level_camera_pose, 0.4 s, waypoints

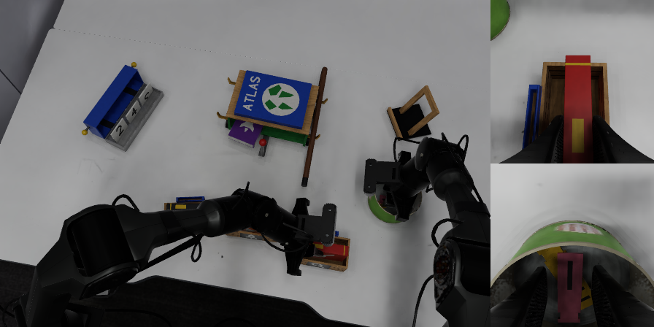R 309 906 301, -9 100 1, 17 1 98, 30. L 143 873 186, 60 79 -10, -16 0 -99, 20. Camera 944, 0 92 38, 100 0 0
R577727325491600501517501598030 L536718296560579490484500401020

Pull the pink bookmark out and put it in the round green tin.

R577727326491600502518500598029 L535719297559580490483501401000
